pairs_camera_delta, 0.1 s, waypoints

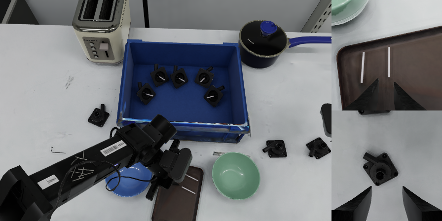R 465 64 729, 0 44 90, 7 -90 44, 39. L 32 193 728, 50 60 62, -44 80 -41, 17. Camera 776, 0 -44 -90

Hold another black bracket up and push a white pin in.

R: position x=+3 y=+12 z=+5 rotation rx=-0.6 ry=-0.8 rz=+0.2 grip=-1 | L: position x=+0 y=+0 z=+0 grip=-1
